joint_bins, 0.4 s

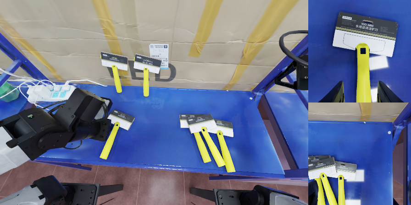R joints -12 77 98 -83 -6 -11, 278 -348 306, 49 1 -87, 1 -100 0, 98. L joints -34 65 43 -46 -9 -21, 224 193 97, 41 -8 -91, -19 -98 0, 37. Camera 55 1 550, 52 3 -85, 3 -100 -1

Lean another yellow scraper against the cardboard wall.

128 128 128 128 128 128 255 125 129 130 118 132 124 93
